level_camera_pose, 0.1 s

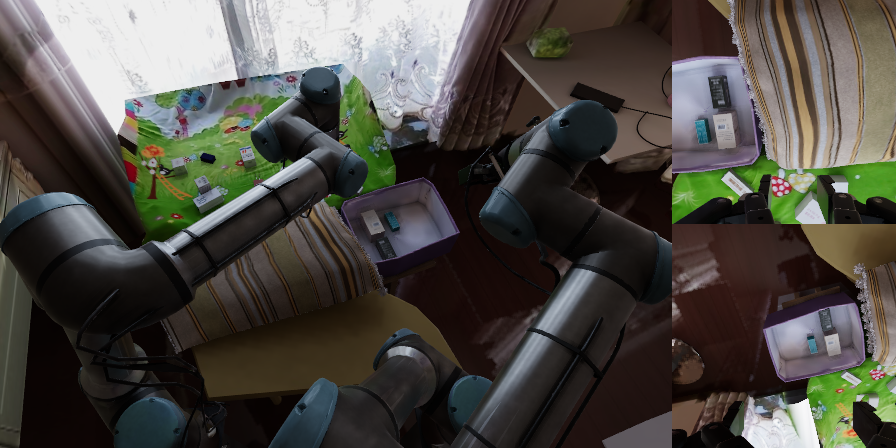R 296 622 527, -2 88 48, -100 1 -6, 88. L -40 774 682, -3 99 16, -97 1 -24, 41. Camera 1179, -1 82 57, 100 1 0
R574655382498588548400501494088 L490693421497599516403501476041

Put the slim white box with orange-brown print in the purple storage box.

R570660387497589546401502488048 L466685408497597523402501481040
